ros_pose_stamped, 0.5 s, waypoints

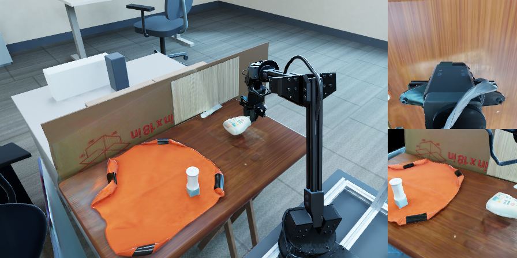R 326 -206 41, -2 2 -100, -100 5 2, 12. Camera -97 369 521, 62 -51 -60, -64 -77 -1
pose: {position: {x: 0.3262, y: -0.2059, z: 0.0412}, orientation: {x: 0.690, y: -0.724, z: -0.015, w: 0.000}}
gripper: {position: 0.0125}

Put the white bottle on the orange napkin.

pose: {position: {x: 0.3283, y: -0.2087, z: 0.0588}, orientation: {x: 0.691, y: -0.722, z: 0.015, w: -0.005}}
gripper: {position: 0.0000}
